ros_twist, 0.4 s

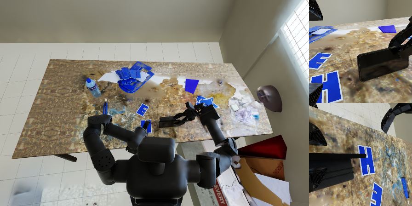R 409 -146 67, -19 80 -56, 97 9 -20, 41. L 342 62 141, 81 -29 -50, -47 17 -86, 105. Camera -82 0 1311, 47 1 -88, 1 -100 -1

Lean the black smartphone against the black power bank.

right_twist: {linear: {x: 0.008, y: -0.018, z: 0.028}, angular: {x: 0.00, y: 0.00, z: 0.00}}
right_gripper: {position: 0.042}
left_twist: {linear: {x: -0.001, y: 0.000, z: -0.001}, angular: {x: 0.00, y: 0.00, z: 0.00}}
left_gripper: {position: 0.105}
